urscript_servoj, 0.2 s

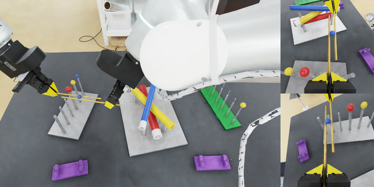R joints 38 -54 -2 98 -4 47 -30, 532 106 150, -15 52 -84, 94 -19 -29, 3. L joints 21 -23 -15 98 26 24 93, 581 283 151, -9 -48 -87, -98 19 -1, 4. Camera 183 23 592, 66 -1 -75, -2 -100 -1
servoj([0.6556, -0.9477, -0.0414, 1.7189, -0.0756, 0.8242, -0.5181]) # right
rq_move(245) # right
servoj([0.3709, -0.4072, -0.2616, 1.7048, 0.4557, 0.4151, 1.6198]) # left
rq_move(244) # left

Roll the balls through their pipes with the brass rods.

servoj([0.6523, -0.9110, -0.0475, 1.7660, -0.0758, 0.8349, -0.5224]) # right
rq_move(255) # right
servoj([0.3585, -0.4073, -0.2645, 1.7359, 0.4635, 0.4351, 1.5996]) # left
rq_move(255) # left
